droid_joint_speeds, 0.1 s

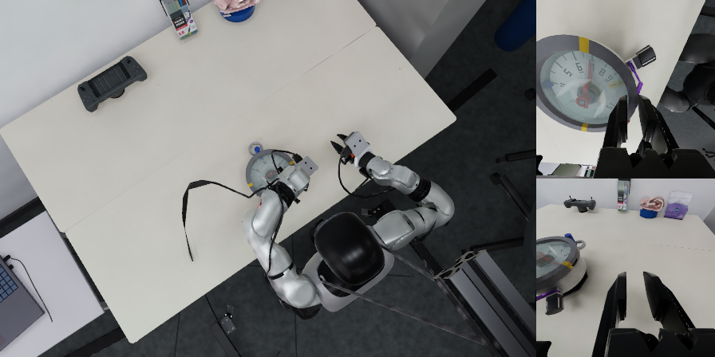R joints 7 -56 -21 -46 75 46 -21, 281 -198 135, 89 18 -42, 20 -98 0, 21. L joints -121 22 -96 10 -95 74 -18, 245 -6 110, -1 -2 -100, -98 -18 1, 12. Camera 76 163 1440, 17 -10 -98, -56 -83 -1

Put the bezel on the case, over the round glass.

[0.00, 0.00, 0.00, 0.00, 0.00, 0.00, 0.00, 0.75, -0.06, 0.27, -0.16, -0.51, 0.62, -0.37, -0.51, 1.00]
